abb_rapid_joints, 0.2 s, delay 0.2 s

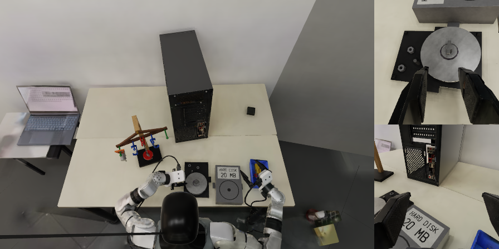R joints 17 -63 -28 4 63 -1 51, 280 -297 186, 85 52 -8, 52 -85 4, 81. L joints -46 43 -31 -34 -21 60 -46, 255 -1 105, 20 -72 -67, -98 -12 -17, 33. Camera -83 -37 1147, 53 2 -85, -1 -100 -3
T_ROB_R: MoveAbsJ [16.8,-63.1,-28.1,4.0,63.3,-0.7,51.3], vmax, fine, tool0;
T_ROB_R: g_MoveTo 80.8;
T_ROB_L: MoveAbsJ [-45.9,43.2,-30.6,-33.8,-21.3,60.2,-46.1], vmax, fine, tool0;
T_ROB_L: g_MoveTo 33.2;

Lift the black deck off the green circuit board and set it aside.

T_ROB_R: g_MoveTo 81.5;
T_ROB_L: MoveAbsJ [-54.4,39.8,-37.2,-23.7,-21.8,61.2,-51.6], vmax, fine, tool0;
T_ROB_L: g_MoveTo 33.6;
